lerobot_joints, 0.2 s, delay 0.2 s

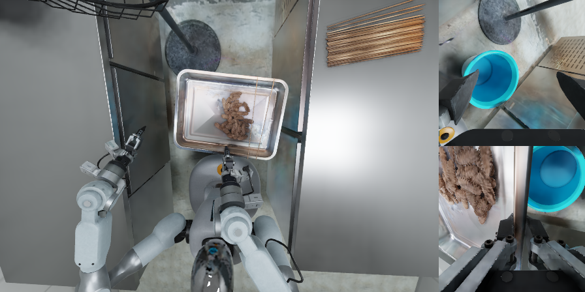R joints -49 -82 61 110 -77 32 43, 400 -35 817, 53 11 -84, -85 10 -52, 12. L joints 44 52 -26 -109 139 21 -45, 459 315 778, 56 -21 -80, 64 -50 58, 91. Camera 571 -56 1502, -22 7 -97, -1 -100 -7
{"right_j1.pos": -48.6, "right_j2.pos": -81.9, "right_j3.pos": 61.4, "right_j4.pos": 110.3, "right_j5.pos": -76.9, "right_j6.pos": 31.9, "right_j7.pos": 43.2, "right_grip.pos": 13, "left_j1.pos": 44.4, "left_j2.pos": 52.0, "left_j3.pos": -25.6, "left_j4.pos": -109.4, "left_j5.pos": 139.2, "left_j6.pos": 20.9, "left_j7.pos": -45.1, "left_grip.pos": 99}

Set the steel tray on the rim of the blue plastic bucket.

{"right_j1.pos": -53.3, "right_j2.pos": -81.4, "right_j3.pos": 63.6, "right_j4.pos": 115.6, "right_j5.pos": -74.3, "right_j6.pos": 29.3, "right_j7.pos": 33.9, "right_grip.pos": 0, "left_j1.pos": 44.4, "left_j2.pos": 52.0, "left_j3.pos": -25.6, "left_j4.pos": -109.4, "left_j5.pos": 139.2, "left_j6.pos": 20.9, "left_j7.pos": -45.1, "left_grip.pos": 100}
